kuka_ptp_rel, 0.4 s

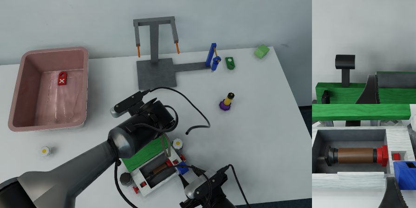R joints 77 100 -7 50 -57 -2, 188 -105 48, 75 38 -55, 46 -89 2, 39. L joints -50 118 -92 17 65 -86, 314 11 93, 24 11 -96, 44 -90 1, 62. Camera 95 1 703, 45 -5 -89, -12 -99 0

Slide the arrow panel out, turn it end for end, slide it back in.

R: PTP_REL {A1 -1.99, A2 1.73, A3 -0.81, A4 -2.47, A5 -0.61, A6 0.84}
L: GRIP(62.4)
